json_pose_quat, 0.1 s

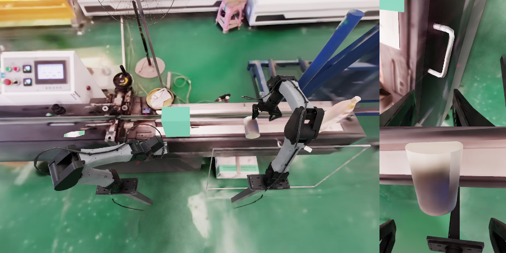R 318 -392 144, -19 16 -97, -4 -99 -15, 98. L 189 225 59, 49 -1 -87, -86 -17 -48, 41. Camera -179 20 957, 49 -1 -87, -3 -100 0
{"right": {"position": [0.318, -0.392, 0.144], "rotation": [0.079, -0.992, 0.015, 0.095], "gripper": 0.098}, "left": {"position": [0.189, 0.225, 0.059], "rotation": [0.161, -0.740, 0.624, -0.196], "gripper": 0.041}}

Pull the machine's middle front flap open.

{"right": {"position": [0.321, -0.384, 0.139], "rotation": [0.085, -0.992, 0.018, 0.093]}, "left": {"position": [0.186, 0.222, 0.036], "rotation": [0.190, -0.696, 0.665, -0.191]}}
